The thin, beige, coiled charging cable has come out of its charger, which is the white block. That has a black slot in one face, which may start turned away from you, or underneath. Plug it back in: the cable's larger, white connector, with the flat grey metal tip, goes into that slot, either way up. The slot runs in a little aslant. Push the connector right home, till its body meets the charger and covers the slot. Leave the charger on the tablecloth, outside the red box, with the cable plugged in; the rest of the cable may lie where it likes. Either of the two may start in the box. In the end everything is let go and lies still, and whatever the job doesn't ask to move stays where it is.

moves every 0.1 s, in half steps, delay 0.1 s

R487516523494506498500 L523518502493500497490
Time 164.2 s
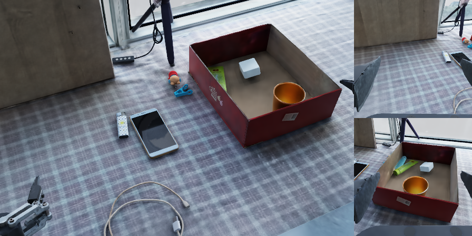C546 R587621401439526575578508562093e657631262 L436622333487526596599497514093e479620181

R474532546489510496500 L545534506483502494490
R463534552487510495500e524508588 L563538509479504492492e456464492
R475522538493506497500e535486565 L544520508489502496500e451454488
R474526535491506495492 L547530505487504495490
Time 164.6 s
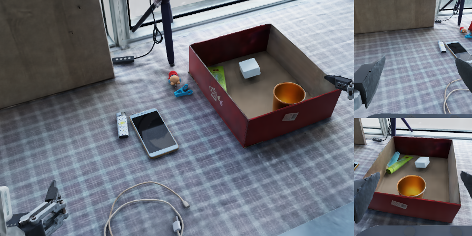C546 R583626409445533577583510555093e659632274 L443627334488536593599494515083e475617181

R473536548488510493492 L551538507481502493491
R465538553486510492494e544462615 L560538510481502493493e440474516
R476528536491506495500e533464581 L544520508489504496500e440458507
R476526536491506495495 L546528503487504495490
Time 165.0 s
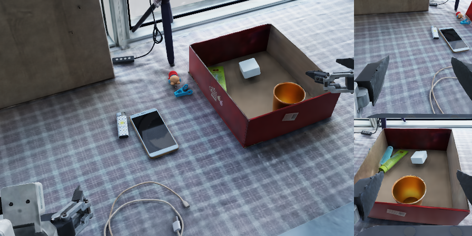C546 R578633418452541577587511548085e666627291 L452634335491547588599491515074e466613182

R473536548487510495500 L549536506483502494490
R467536558488512493500 L563538509481504493492e425480544
R479526539493508495500e500478579 L542522507487502495500e426460532
R477526538491506495500e488486570 L543526506487504495490
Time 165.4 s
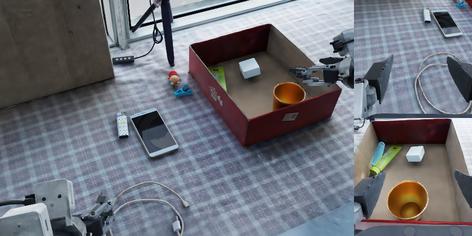C546 R573639426459548577590512541081e665625308 L461641336494557582598488515065e454609188

R475536548488510493500 L548534508483502494490
R469536559488512493500 L559540508481504493492e418476576
R475526538491508496500e477486566 L542522507489504496500e426456560
R478526541491508496493e470490561 L537526503486502497490
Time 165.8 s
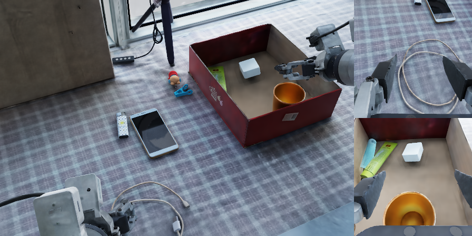C546 R568646435466556576593512534081e659625323 L471647337498566575598485515055e442606199

R476532551489512494493 L547536505482502495490
R469538559488512493494 L557540509481504493493e480548582
R475528538491508496500e465486557 L537526510487502495500e477520562
R480526542491510495495 L533526508487500495490
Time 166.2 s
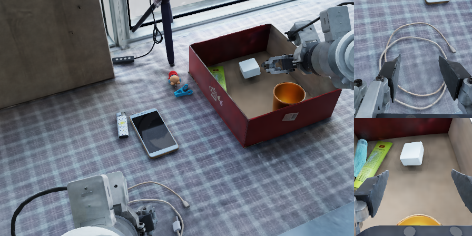C546 R563652443473562573596511526074e650625335 L480654338502575567597483516046e436610212

R477534549488512493500 L544536508483500494490
R467538554487512495500e434494561 L554538510481502493492e505552577
R482526542491508496500e463480548 L537526510487502495500e487512562
R487522536493508497500 L525522507491502496490
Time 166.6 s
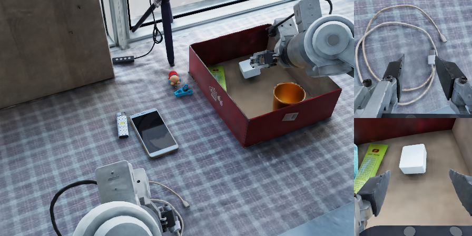C546 R559658452480569570598509519070e640623346 L489660339506582558597481517036e436619225

R488520532493508495500 L526524504491500496490
R482522525493506497500e469478535 L526522504491500496493e491504546
R487516523494504498500e485466535 L522516504493502497500e481486544
R498510523497504497500 L509514504494500500500
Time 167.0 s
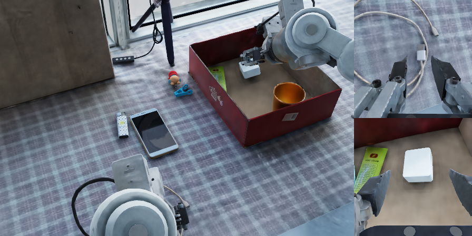C546 R555662457484573567599508514070e634621352 L495664340509585552596479518027e435621233

R497510518497504497500 L509512504494500500500
R493510512e491474524 L511510504e484484530
R491510512496504499500e496464526 L509510504496500499500e476472529
R501506515 L506510500494500500500
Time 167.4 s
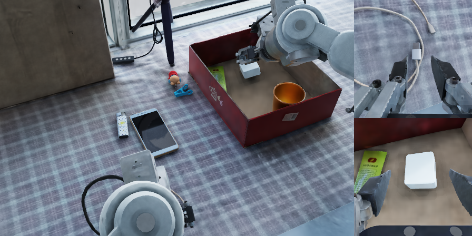C546 R554664460487574566599508511070e631617356 L497666340510586549596479519027e433619239

R499506515499504497500 L507510503
R497506507 L506506502e484478520
R497502503e503474514 L500504500e482472514
Re508472514 L496502500
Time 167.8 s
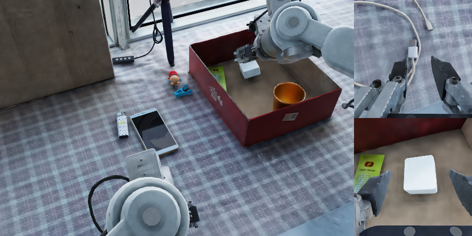C546 R553665462489575565599507509070e630614359 L499667340510587547596479519027e431617242

R504496506
hold
hold
hold
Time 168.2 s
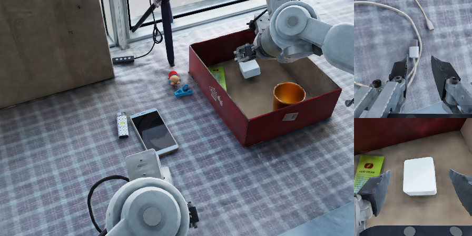C546 R554665462489575565599506509070e631611360 L499668340510588547596479519027e430615243

hold
hold
hold
hold
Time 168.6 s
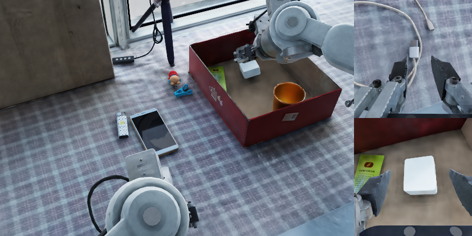C546 R553665462489575565599506509070e631611360 L499668340510588547596479519027e430615243

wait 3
R500516504 L500518504
R502528507499500497500 L502532505
R502534505 L504538501501500498500e494492498
R497528501500500496500e498480512 L504530500e491484501
R499524502e501474513 L497524501
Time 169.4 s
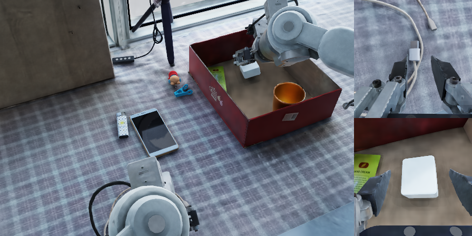C546 R553669463490575565599506509070e630611361 L499673342510587548596478519027e430615243

R502514505 L501518503
R504512506 L501516503
R500512504 L504518500e495492509
R499514504e499486508 L504518500500498500500e494490511
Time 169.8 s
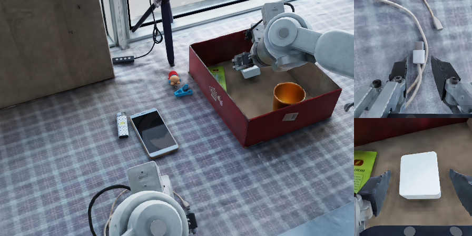C546 R554672464491575565600504509070e629608362 L499676342510587549596478519027e429614243

R497516501e501482509 L499516502
R503508503 L502510501
R504502501 L501508496
L500508496
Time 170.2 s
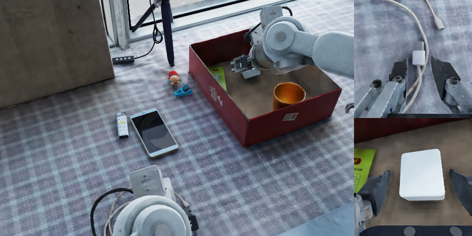C546 R553674465491575565600504509070e629606363 L499678343509586550596479519027e429613244

L500508496
L500508496
L500508496
L500508496
L500508496
L500508496
L500508494
L500508494
L500508496
L500508496
L500508494
L501506492
L500504489496502500500
R499500502500500500460 L500504489496502500474
R499500502500500500460 L499504491498502499474
R500500500500500500460 L502502494500502500482
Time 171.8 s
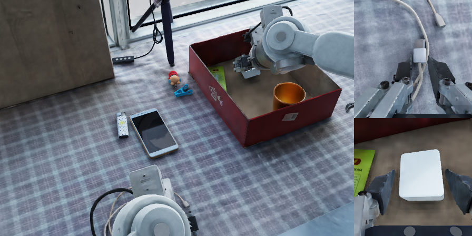C546 R553674465491575565600504509052e629606363 L499678342510587549596479519016e429613244

R500502500500500500460 L502502494498500499487
R500502500500500500460 L504502495498500499487
R500502500500500500460 L503502497500500500487
L503502497
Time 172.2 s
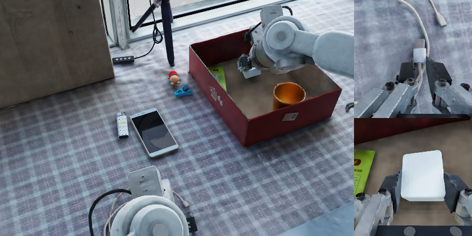C546 R553674465491575565600504509042e629606364 L499678342510587549596479519014e428613244

L503490497
L503480497
Re503482508 L499474502e489480513
Re503478508 L495478507e487478512
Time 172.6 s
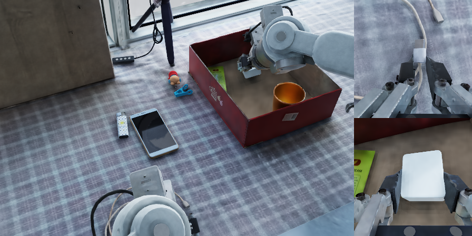C546 R553674465491575566600504509042e629606364 L500677341510587548596479519014e428612244

L496484505
L501484503
L499480504
L498478506
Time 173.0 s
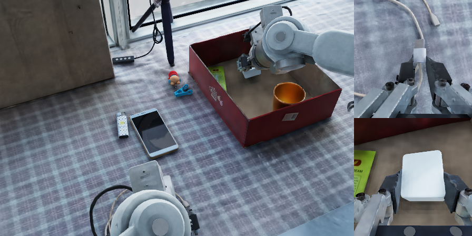C546 R553674465491575566600504509042e629604364 L500674341510587548596479519014e427609246

L495478507
Re504482506 L496484505e492484510
Re502484505 L496490505e493486508
L499496504
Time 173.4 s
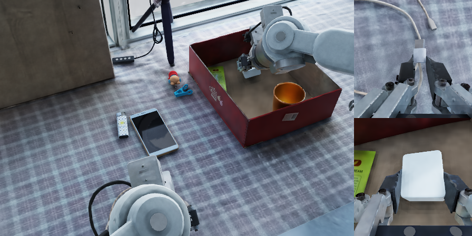C546 R553674465491575566600504509042e630602365 L499671341510587548596479519014e426608246

L500496504
L500496504
L499496504
hold
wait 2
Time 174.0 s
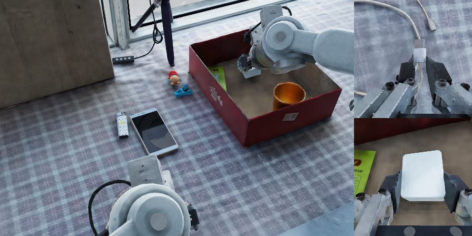C546 R553674465491575566600504509042e630602365 L499671342510587548596479519014e426607247

hold
R501470498500494500490 L508500507503508503490
R500440500498490499490 L514500514506514507490
R496416505501488503490 L520504514506516507490
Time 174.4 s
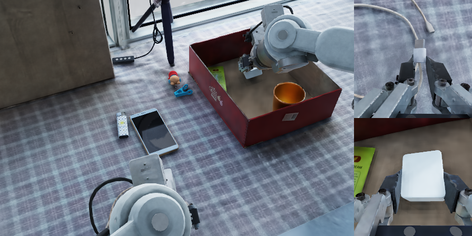C546 R554673464490576564599503511042e631600365 L500671343510586550597480515014e426607248

R490432509503492503490 L512504509502510505490
R493436506503492503490 L510504508502510505490e496490522
R492426503502490501490e517456506 L511504515505514508490e495486526
R495406509504488501490e521444508 L515506516505516508490
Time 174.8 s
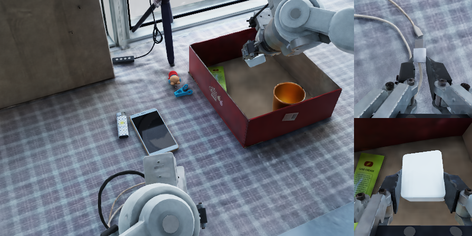C546 R554662464486577562598504518042e635595366 L503671345511585552599484505014e426608251

R493432508504492501490 L512506509502510505490
R497440492504488501490 L511504511504512506490
R497436475502480501490 L517504517507518509490e496484528
R497434484501484503490e533448493 L516506515506516507490e492478531
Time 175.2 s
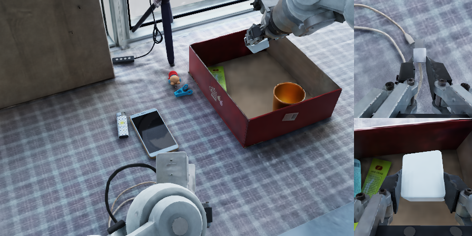C546 R554650463480577561596503526042e639587366 L506671348512583554599489494014e426607255

R498452467501482503490e541448488 L513504516505516508490
R506468445504476501490 L515506516507516509490
R508478441502476501490 L518504515505516508490
R503482437502476501490 L515506512505514508490e496476533
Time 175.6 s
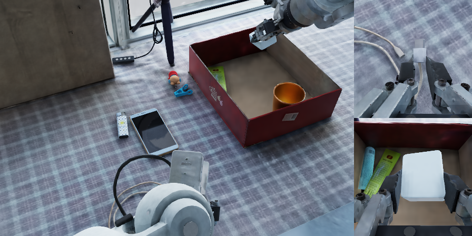C546 R555643455471577557592505540042e649580362 L509671352515581557598495482014e425605260

R502484432502476501490e549466467 L514504518507514509490e494468538
R507488426500476500490e550464463 L513506516505516508490
R503488454502484501490 L507506509502512505490
R501488453502482501490 L507506509504510506490
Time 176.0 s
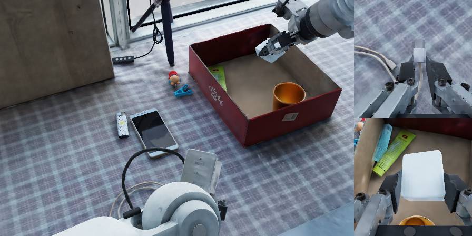C546 R556643442463577552584505553042e658575355 L513671355517579559596501472014e425601266

R503488441502476501490 L512504513505514508490e497472535
R508488428502474501490 L518506515505516508490e498462544
R503490454502484501490 L505502515504510506490
R503490452502484501490 L507506509504510506490
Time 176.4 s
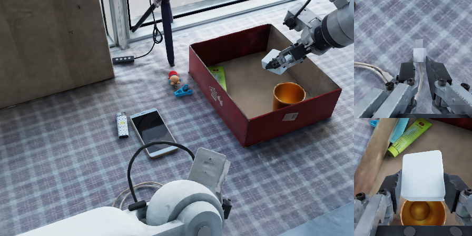C546 R558642431456577545576505565042e665571348 L515671358519577560593506463014e425597272

R504488439502478501490 L511504515505514508490
R508490428502476501490 L516506515505516508490e503468542
R503490454502484501490 L507504511504508506490e500460539
R503490454499482502490 L505504510504510506490
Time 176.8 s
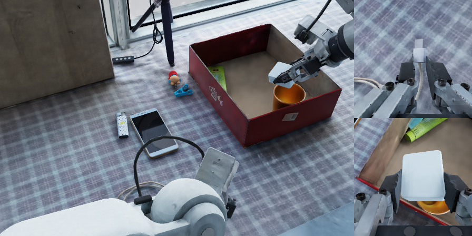C546 R559642419450577539566505575042e671568342 L518671360521576562589512455014e425594277

R503488441501476503490 L512506513505514508490
R509492431502476501490 L514506518507516509490
R503492454502484501490 L509504510504510506490e506468534
R500500455502480501490 L508506514503512508490e508460540
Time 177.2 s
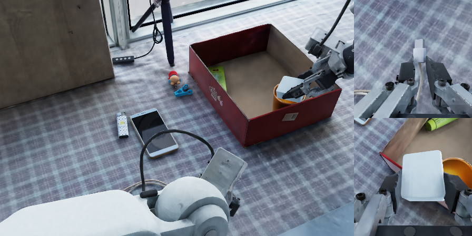C546 R561643408445578530555506583042e676567335 L521672363524574563583518448014e426590282

R504508444502470501490 L514504520508518512490
R503508452499476502490 L511506517507514509490
R503520463499476502490 L513506516505516508490e512472535
R502536460502466501490 L521504523508522512490e519462546
